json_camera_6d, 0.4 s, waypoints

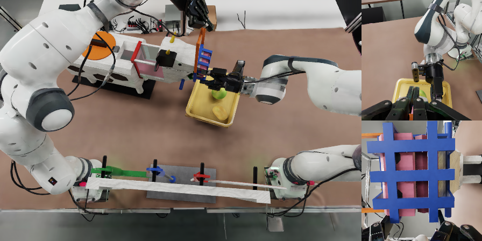R 96 -197 819, -97 -23 10, 2 35 94, 64. L 102 -331 642, 70 42 58, -25 90 -35, 0. Camera 1040, -2 -35 -94
{"right": {"position": [0.096, -0.197, 0.819], "rotation": [0.253, -0.909, 0.331, 0.015, 0.346, 0.938], "gripper": 0.064}, "left": {"position": [0.102, -0.331, 0.642], "rotation": [0.670, -0.098, -0.736, -0.250, 0.904, -0.348], "gripper": 0.000}}

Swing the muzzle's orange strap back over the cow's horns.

{"right": {"position": [0.085, -0.196, 0.824], "rotation": [0.243, -0.911, 0.334, 0.016, 0.348, 0.937], "gripper": 0.024}, "left": {"position": [0.052, -0.333, 0.666], "rotation": [0.667, -0.089, -0.739, -0.249, 0.909, -0.334], "gripper": 0.000}}
